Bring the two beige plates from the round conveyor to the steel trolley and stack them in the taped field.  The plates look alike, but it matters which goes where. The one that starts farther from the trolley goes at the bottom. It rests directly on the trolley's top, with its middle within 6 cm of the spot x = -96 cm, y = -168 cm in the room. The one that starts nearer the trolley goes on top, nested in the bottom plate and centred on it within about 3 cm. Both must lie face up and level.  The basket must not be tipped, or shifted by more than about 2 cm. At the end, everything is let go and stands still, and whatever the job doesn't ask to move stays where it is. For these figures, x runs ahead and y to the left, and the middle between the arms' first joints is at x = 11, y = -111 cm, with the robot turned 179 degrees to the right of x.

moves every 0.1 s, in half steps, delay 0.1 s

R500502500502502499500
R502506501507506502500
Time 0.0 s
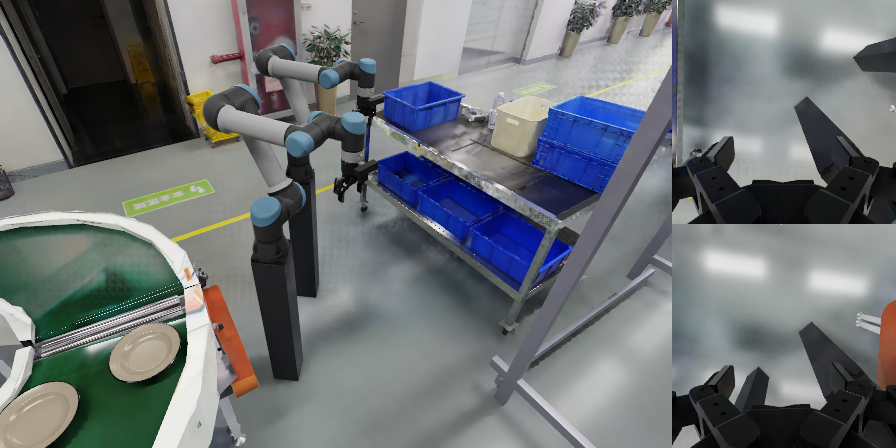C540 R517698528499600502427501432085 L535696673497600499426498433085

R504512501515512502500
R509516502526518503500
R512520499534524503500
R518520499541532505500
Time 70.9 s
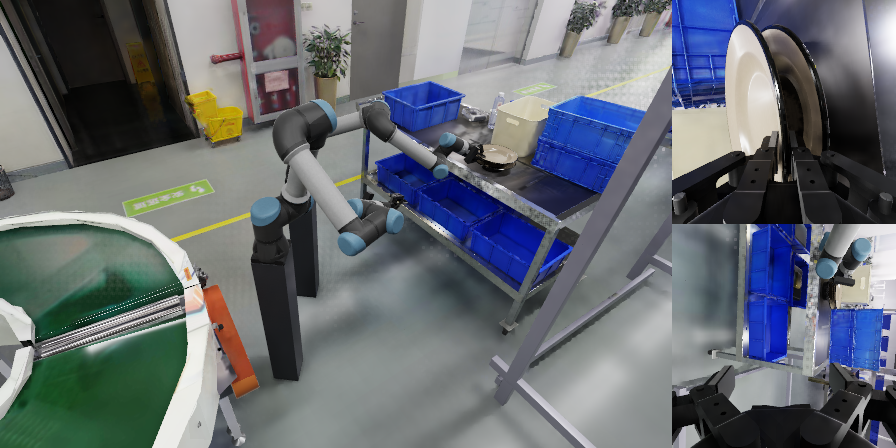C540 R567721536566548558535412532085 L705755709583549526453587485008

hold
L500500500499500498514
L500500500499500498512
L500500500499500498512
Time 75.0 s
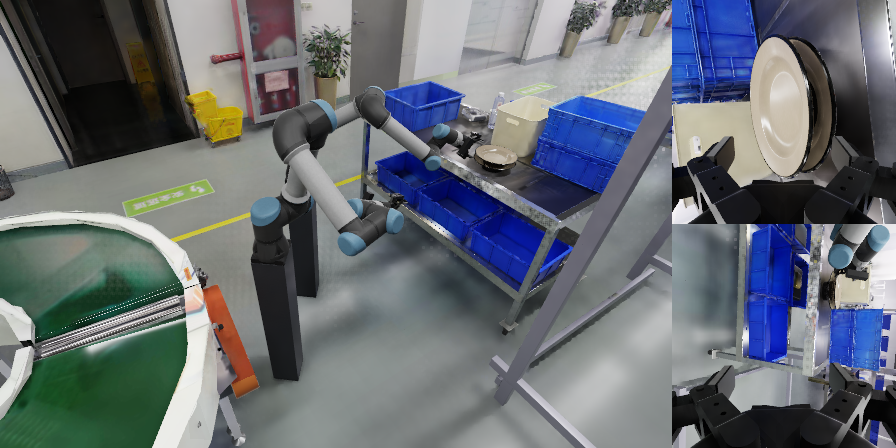C540 R567721536566548558535412532085 L694740705583548526454587485085

hold
hold
hold
hold
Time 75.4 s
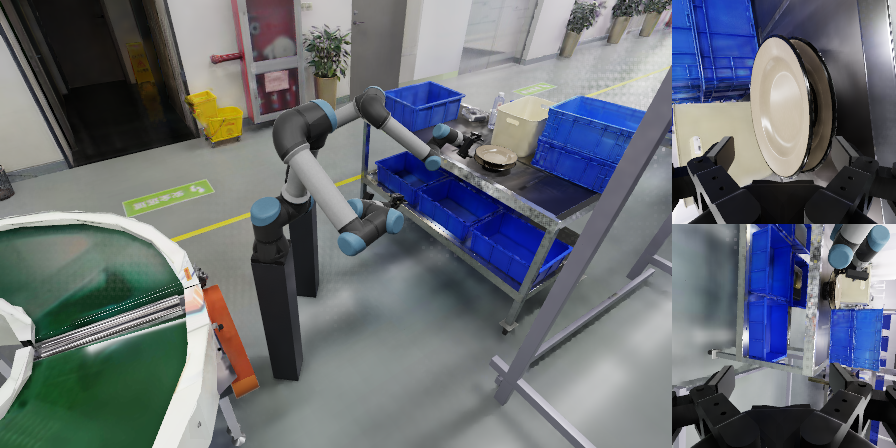C540 R567721536566548558535412532085 L694740705583548526454588485085

hold
hold
hold
hold
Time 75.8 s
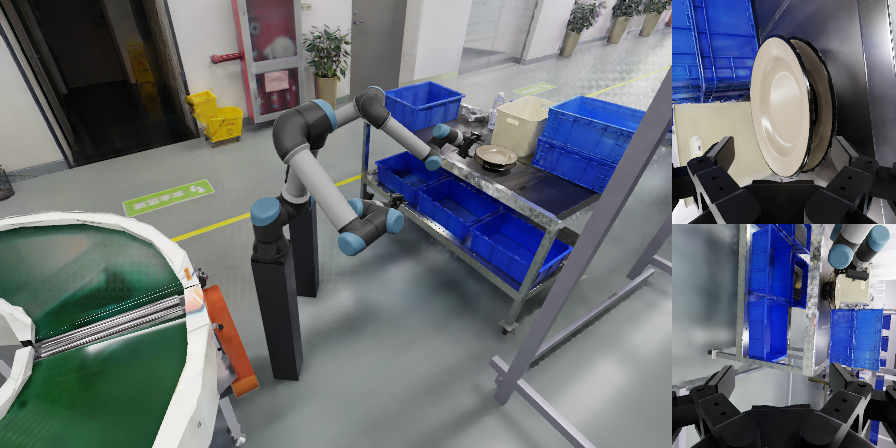C540 R567721536566548558535412532085 L694740705583548526454588485085

done
